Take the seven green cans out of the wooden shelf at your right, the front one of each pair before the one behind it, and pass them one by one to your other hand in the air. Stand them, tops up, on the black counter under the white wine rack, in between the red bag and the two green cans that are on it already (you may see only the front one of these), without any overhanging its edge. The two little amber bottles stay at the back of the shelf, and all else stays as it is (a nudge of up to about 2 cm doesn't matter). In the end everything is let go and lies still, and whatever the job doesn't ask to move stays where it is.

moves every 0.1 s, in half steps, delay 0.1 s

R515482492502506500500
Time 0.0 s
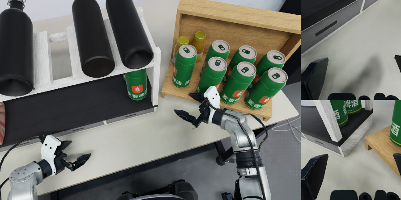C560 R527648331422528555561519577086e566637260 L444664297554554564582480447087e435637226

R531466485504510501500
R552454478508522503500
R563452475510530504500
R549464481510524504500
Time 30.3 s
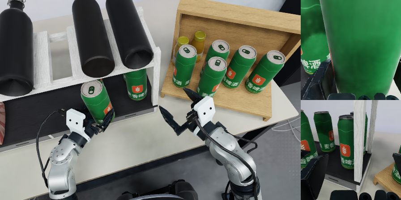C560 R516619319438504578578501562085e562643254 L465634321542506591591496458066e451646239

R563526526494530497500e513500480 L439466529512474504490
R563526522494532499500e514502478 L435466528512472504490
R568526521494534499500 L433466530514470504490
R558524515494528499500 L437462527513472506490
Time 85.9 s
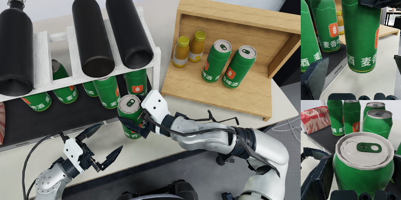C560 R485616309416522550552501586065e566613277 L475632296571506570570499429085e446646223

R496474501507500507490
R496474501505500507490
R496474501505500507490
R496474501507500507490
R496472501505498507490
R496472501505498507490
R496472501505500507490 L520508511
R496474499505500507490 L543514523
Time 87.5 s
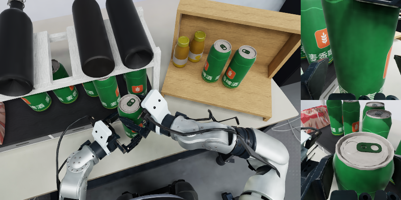C560 R485617310417522550552501586065e566613277 L490634308571505570570498429085e452648235

R494472499505500509490 L509504506500500502467
R494472499505498509490 L506502501500500502480
R494472499505498509490 L506500501502502502487
R494472499505498509490 L506500501502502500487
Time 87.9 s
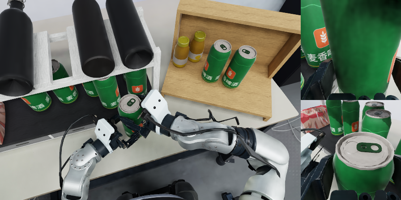C560 R485617310417522551552501585065e566613277 L491634309571506570570497429066e453648236

R494472499507498509490 L506500501502502500487
R496488497501498504521 L508484501508502501490
R499504496498498502521 L510468502512502500490
R522510489498500498515 L497464508514500498490
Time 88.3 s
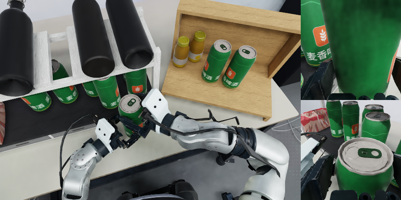C560 R485615310416520551552502585077e567613276 L491636310571507570570497429066e453648236

R547512483498504498500 L486458514516496499490
R564502490500508502500 L473466516514490498490
R567494496501510506500 L469470515512486498490
R564492506503512507500 L470472513512484498490
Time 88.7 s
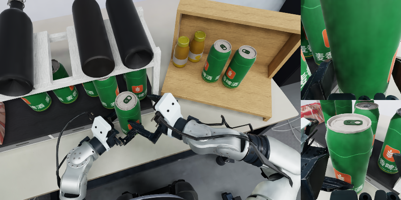C560 R494619310420523555557502582085e574612271 L487634311568506573573499432066e452647237

R563494514505514505500 L468472513511482498490
R563494522507516505500 L466472513510478500490
R570496531507520505500 L466470511512476500490
R547492524507514505500 L479472507512484500490
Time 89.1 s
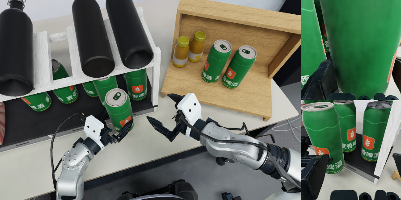C560 R507620312426521563565503576085e581609262 L481634314559506581581498441066e452648236

R548492528507516505500 L478472509512484500490
R558496529506520503500 L472472510512480500490
R575502538506526503500 L466472511512476500490
R551496526506518503500e509500481 L477472506512482502490
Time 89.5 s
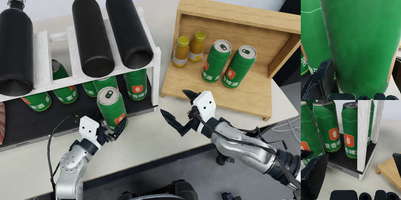C560 R517621317433518572574503567085e584607257 L476634315549506587587498451066e453648235

R551494526508518503494 L477470506512482502490
R562496528508522501494 L472470508512480502490
R578500534508528501500 L466470511512476502490
R580498533508530501500 L462470512512472502490
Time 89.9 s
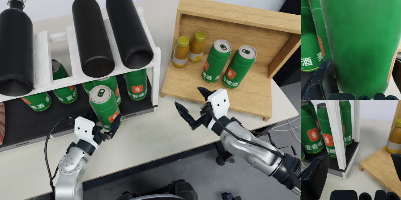C560 R528622322443516581582503557080e585607253 L470633316538506592593498462066e454649234

R580498531508532501500 L462470512512472502490
R577498528508530501500 L464470511512474502490
R577498524508530501500 L462468510512472502490
R581500523506532499500 L460466512512472502490
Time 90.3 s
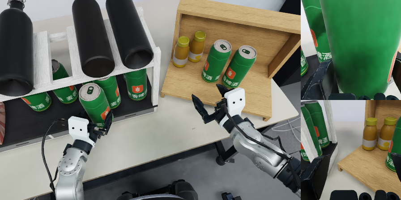C560 R541623327459513590591503541080e586606250 L463634318522507597598498478066e456649235

R574500520506530499500 L464464511514474504490
R576500520506530499500 L461464514514474504490
R580502521506532499500 L461464518514472504490
R574504518506530499500e501518492 L465464519512474504490
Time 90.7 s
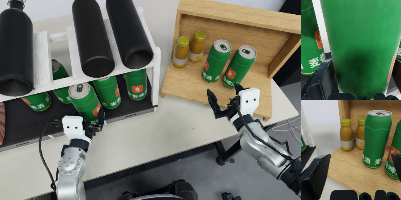C560 R554624331476510597597502524080e587606249 L456633320506507600600498495066e458650236

R565502514506528499500e501520494 L468468525512478504490
R559502511504524499500 L473470530512484504490
R551500510503520496500 L477468533514486504490
R543502507502516498500 L482466527514488504490
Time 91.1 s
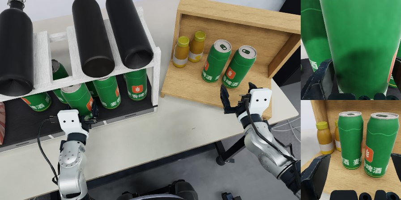C560 R565625333492507599600502508080e587609248 L449633324493508599600498508066e459649240

R532500505502512498500 L491464521514492504490
R526500504502510498500 L497464520514496504490
R522500503500510498500 L501462520514498504490
R522500503502510498500 L501462522515498504490
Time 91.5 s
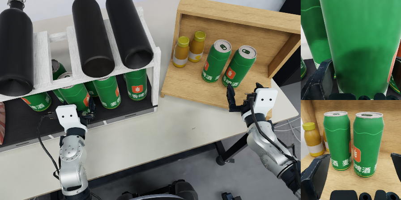C560 R570625334499507600600502501080e587610248 L447634327488508599599498512066e459648243

R520500503502508498500 L501462520515498506490
R520500501500508498500 L501462520513498506490
R520500501501508496500 L503460521513500506490
R514500502500506498500 L506458515515500506490
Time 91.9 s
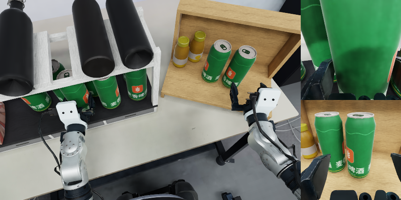C560 R573626335504506600600502496080e586611248 L446634330486509599599498514066e459647245

R510500502 L507460509515500506490
R504500501 L507458507515502506490
L509458506515502504490
L509458506514502504490
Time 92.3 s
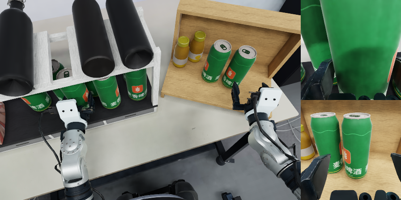C560 R574626335506506600600502494080e586611248 L445635331485508599599498515066e459647245

L509456506515502504490
L509456506515502506490
L509456506515502506490
L509456506515502506490
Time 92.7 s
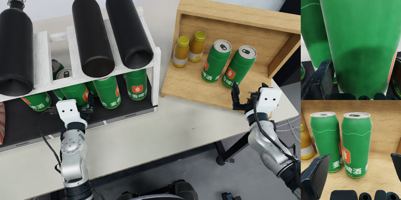C560 R574626335506506600600501494080e586611248 L445635331485508599599498515066e460647245

L509456506515502506490
L509456506515502506490
L509456506515502506490
R503500523 L512466504513502506490
R503500545 L512472504513502506490
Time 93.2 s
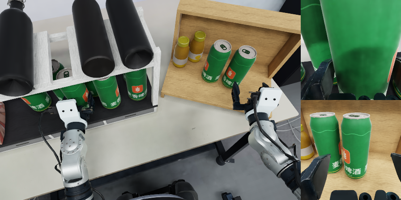C560 R575626335506506600600501494080e586611248 L445635331485508599599498515066e460647245

R504502567 L510484502509502506490
R506510576 L510492502506502503490
R505512556495500495500 L510490502506502503490
R510514552495500495500 L510490504508502503490
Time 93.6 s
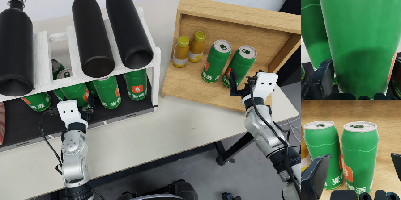C560 R574624347506504600600503494080e582616257 L445635331485507599599499515066e460647245

R507510560 L510492502508502503490
R504504563 L510496502506502503490
R508508554 L512494502505502505490
R506508537 L512496502505502505490
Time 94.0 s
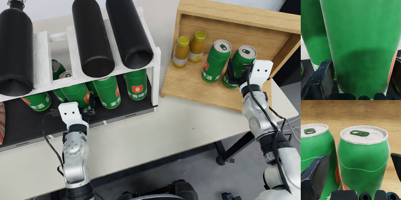C560 R575625358506504600600502494080e576618266 L446637331485507599599499515066e460648244

R504504529 L510502502
R499500516499498496472 L510500502502502502514
R494496509500498498472 L510500502502502502514
R493496503500498498484 L508502501498502502510
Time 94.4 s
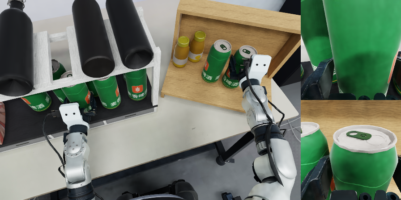C560 R576626362506506600600501494067e571618271 L446636331485503599599500515073e460648243

R493496503500498498487 L508506501
R493496503500498498487 L508508501
R494496501500498498487 L508506501
R493464505508498499490 L510506485
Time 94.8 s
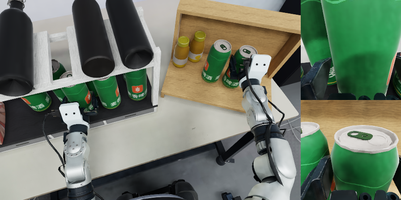C560 R576626362506506600600501494066e571618271 L446636331485503599599500515078e460648243

R493434509514498500490 L513504470498504502500
R493430509516498501490 L513504470
R483416491518494501490 L523502455498510500500
R474406474518490501490 L528502438496514499500
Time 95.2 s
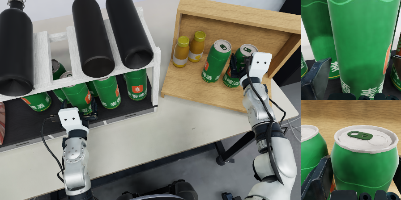C560 R576624362506507600600500494066e572617271 L446636326486503599599501514078e460649239

R471416477516490502490 L526500449496514499500
R446440471514482504490 L530496462498518498500
R433454461512476504490 L530500466498522498500
R427454448512472502490 L531506458496526497500
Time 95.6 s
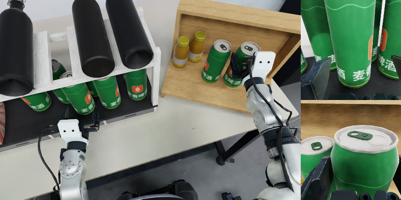C560 R573619357501506600600499499066e577615266 L450635318495503600600501505078e460651233

R441446466515478504490 L523504471496518497500
R438446468515478506490 L522504479496518497508
R435450465515478506490 L523506479496520497508
R422456453513472506490e514496476 L526510476494524499500
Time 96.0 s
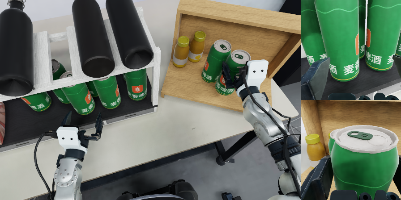C560 R564619350489507599599498511066e581614260 L454634313507502600600501493083e458651228

R437456466513476506490 L519508481494518497500
R438452468513478506490 L519508483494518497500
R430452467514476504490 L521510481494520497500
R418460457512470504490 L524510477494522499500
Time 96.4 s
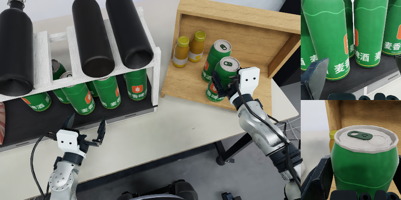C560 R553619343476507597597499524066e583613257 L457633311519503598598501481085e455650226

R438462468511478506490 L519510483496516497500
R438462468511478506490 L519508483496518497500
R431460465511476508490 L521508481496520497500
R417464459509472506490 L522510477494522499500
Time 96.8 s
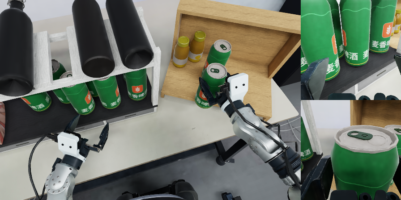C560 R543619337463507593593499537066e584613256 L461633308530503595595501469085e453649224

R436468468509478506490 L515510482494516497500
R436474470507480505490 L517508482494518497500
R428472466507478505490 L519508481494520497500
R413472460507472505490 L522510477494522499500
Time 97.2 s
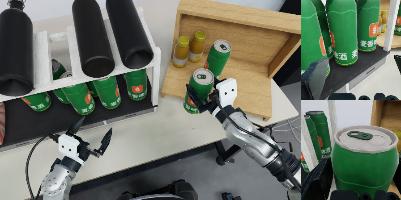C560 R534618332454507589589500546066e583613256 L464632305540503592592501460085e451649223

R434472469507478505490 L515512482492516497500
R436474470507478505490 L515510482494516497500
R430474469507476505490 L517510480492518497500
R413472460509472506490 L520510479494522499500
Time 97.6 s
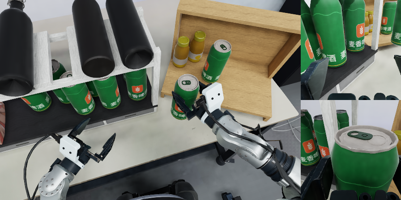C560 R521618326442508581581501558066e582615259 L468632302552504585585501448085e449648223

R434474469509478506490 L515510484494516497500
R436476470507480505490 L512510486494514497500
R430476469507478505490 L517508484494516497500
R413472458507472505490 L519508483494520499500
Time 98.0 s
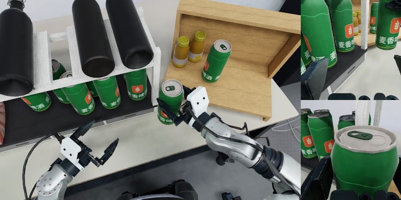C560 R512618322434508575575501566066e579617262 L471631300560504580580501440085e448647222

R436474468507478505490 L514510486494514497500
R440476470505480505490e472516526 L510510487494512497500
R440476472505480505490 L510510489494510497500
R436472470507478505490 L508510489492508497500
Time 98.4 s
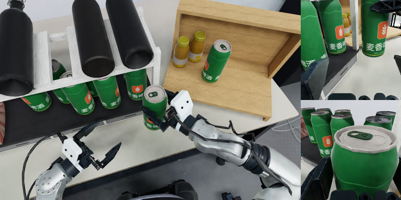C560 R498618316424508564565502576066e574620267 L474631297568504573573501432085e446646223

R451470476509484506490 L507508491494506497500
R462478482507488505490 L505508493494506499500
R468478485505490507490 L503510496494504499500
R472474485507490507490 L501510496494502499500
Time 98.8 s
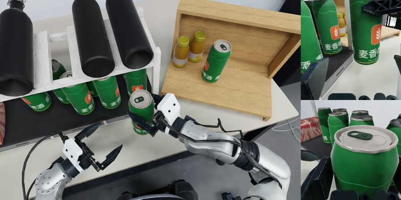C560 R491617313419508557558501582066e570622271 L475631296571504570570501429085e446646223

R472472485507490507490 L498512498492500497500
R474472486507492507490 L498510498494500497500
R474472486507492507490 L498510498494498497500
R476472486507492507490 L498510498494498497500
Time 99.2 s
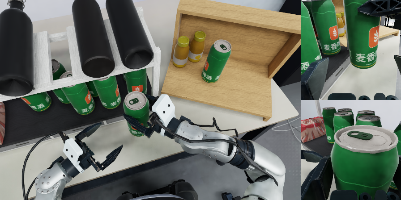C560 R487617311417508555555501583066e568622272 L475631296572504570570501428085e446646223

R476472488507492507490 L498510498494498497500
R481472491507492507490 L498510498494500497500
R485472492507494507490 L498510498494500497500
R489472492507496507490 L498510498494498497500
